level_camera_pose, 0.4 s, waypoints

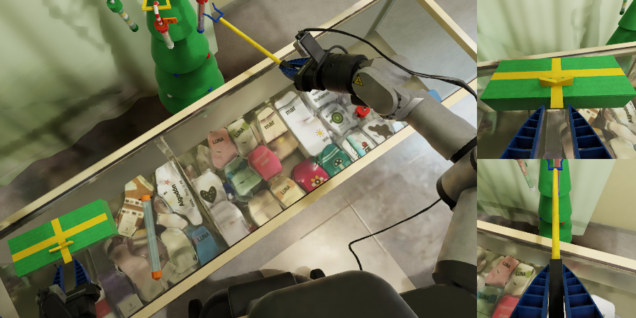R 131 828 474, -59 65 48, 63 0 78, 16. L -409 860 -46, -39 43 81, 90 0 43, 32. Camera 910, 0 97 25, 100 0 0
R533707369441565548563500578016 L398715239461543581590500543032

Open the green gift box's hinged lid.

R533707369441565548563500578000 L397716240461543581590500543032
